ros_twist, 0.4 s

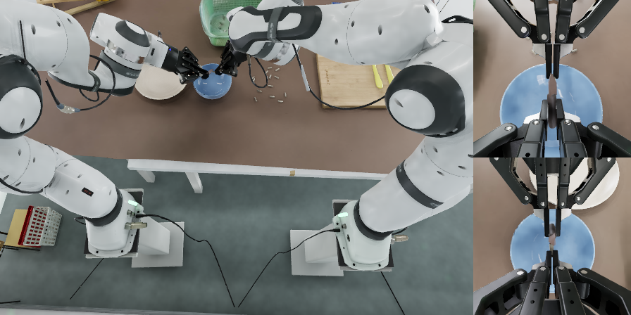R 422 78 103, -5 56 -82, 100 10 1, 4. L 418 128 90, 7 -76 -64, -100 -10 0, 11. Camera -199 -11 923, 37 2 -93, 5 -100 0

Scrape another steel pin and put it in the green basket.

right_twist: {linear: {x: 0.105, y: -0.050, z: 0.008}, angular: {x: -0.06, y: -0.15, z: 0.05}}
right_gripper: {position: 0.000}
left_twist: {linear: {x: -0.004, y: -0.004, z: -0.003}, angular: {x: 0.00, y: 0.01, z: -0.01}}
left_gripper: {position: 0.000}
